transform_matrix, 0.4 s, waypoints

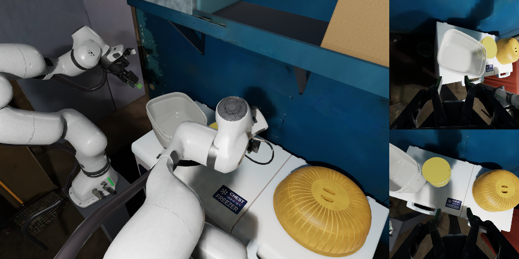R 338 -197 365, 46 13 -88, 32 -95 3, 73. L 356 424 328, 41 -35 -84, -3 -93 38, 66. Camera -192 -465 1014, 53 48 -70, 68 -74 0
right matrix: 0.826 0.325 0.460 0.338 0.297 -0.945 0.133 -0.197 0.478 0.027 -0.878 0.365; gripper: 0.073
left matrix: 0.910 -0.029 0.414 0.356 0.131 -0.926 -0.354 0.424 0.393 0.376 -0.839 0.328; gripper: 0.066

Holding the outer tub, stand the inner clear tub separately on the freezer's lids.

right matrix: 0.716 0.556 0.423 0.335 0.509 -0.830 0.230 -0.061 0.479 0.050 -0.877 0.336; gripper: 0.063
left matrix: 0.933 -0.047 0.356 0.381 0.192 -0.772 -0.606 0.467 0.304 0.634 -0.711 0.287; gripper: 0.054
